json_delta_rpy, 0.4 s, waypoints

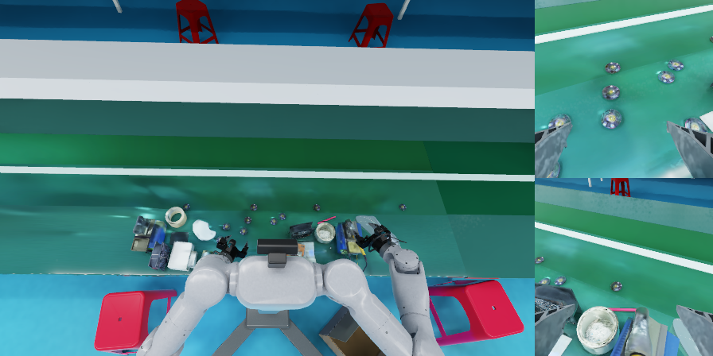R 257 -397 297, 76 32 -57, 38 -92 -1, 82. L 237 157 140, 73 -27 -62, -35 -94 -1, 83. Camera -119 41 1436, 48 -2 -88, 0 -100 2

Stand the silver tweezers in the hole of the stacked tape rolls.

{"left": {"position": {"x": -86.7, "y": -48.3, "z": -64.7}, "rotation": {"roll": 4.9, "pitch": 11.6, "yaw": -38.5}}}
